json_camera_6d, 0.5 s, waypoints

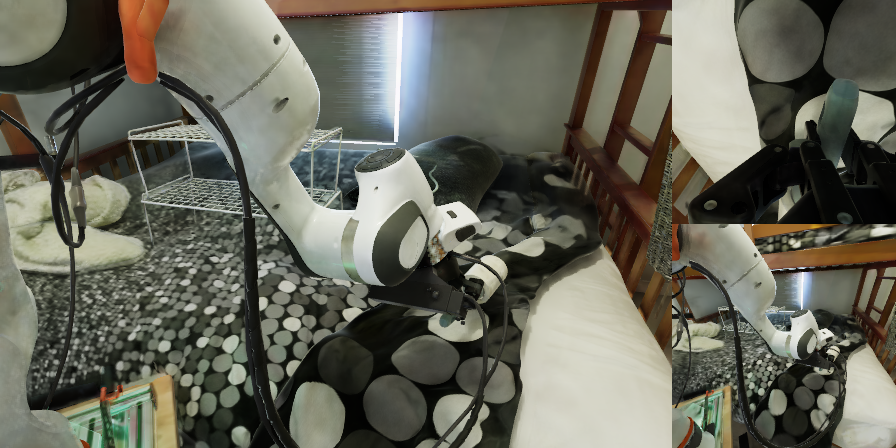R 215 155 682, 46 70 55, -75 -2 66, 21. Camera 846, -5 -87 -48
{"arm": {"position": [0.215, 0.155, 0.682], "rotation": [-0.474, 0.713, -0.516, -0.751, -0.021, 0.660], "gripper": 0.021}}

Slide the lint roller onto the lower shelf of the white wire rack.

{"arm": {"position": [0.022, 0.096, 0.733], "rotation": [-0.379, 0.671, -0.637, -0.774, 0.147, 0.615], "gripper": 0.000}}
